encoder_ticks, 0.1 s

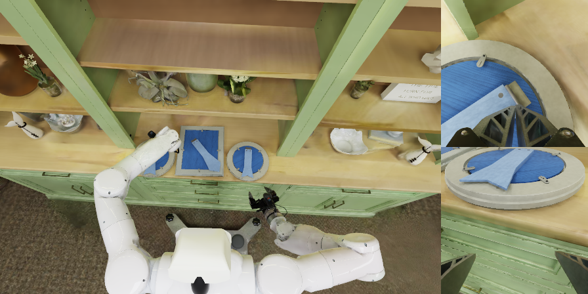R joints -13 -13 -55 -117 67 -28 -29, 382 -242 176, 80 27 -53, 33 -95 0, 86. L joints 3 -59 21 -64 -157 -7 70, 599 322 243, 30 44 -85, 82 -58 -1, 0. Camera 41 -38 1353, 46 1 -89, 4 -100 1
1895,1903,1426,721,2810,1726,1713,86,2079,1380,2286,1322,262,1969,2843,0

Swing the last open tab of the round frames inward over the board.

1895,1903,1426,721,2810,1726,1713,87,2097,1311,2273,1363,256,1930,2867,0
